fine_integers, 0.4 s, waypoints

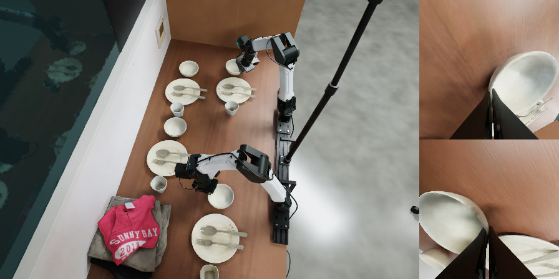R 264 -542 46, 20 -14 -97, -71 66 -25, 7. L 330 237 41, -24 6 -97, -94 24 25, 6. Camera 255 695 1252, 8 -52 -85, -99 -16 0
26392,-54183,4567,-12015,27439,-3253,704,32971,23660,4132,18190,-23506,-2973,617

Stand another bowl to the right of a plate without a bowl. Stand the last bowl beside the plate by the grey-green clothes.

25502,-54619,4070,-11769,27822,-3537,0,33047,23684,4173,18218,-23497,-2958,0
